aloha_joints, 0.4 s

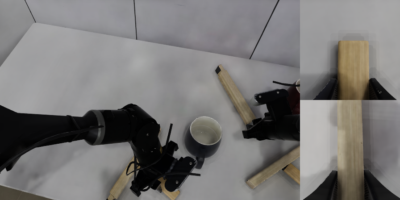R joints 3 103 -59 29 26 -51, 405 -232 20, 41 26 -87, 51 -86 -2, 21. L joints -48 107 -69 -20 50 77, 196 -18 17, -15 -29 -95, -90 44 1, 28. Camera 30 -29 625, 54 14 -83, 25 -97 0
[-0.846, 1.875, -1.209, -0.346, 0.873, 1.339, 0.28, 0.054, 1.803, -1.025, 0.499, 0.448, -0.893, 0.22]

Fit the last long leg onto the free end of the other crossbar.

[-0.850, 1.873, -1.224, -0.341, 0.891, 1.332, 0.00, 0.056, 1.789, -1.039, 0.472, 0.472, -0.861, 0.00]
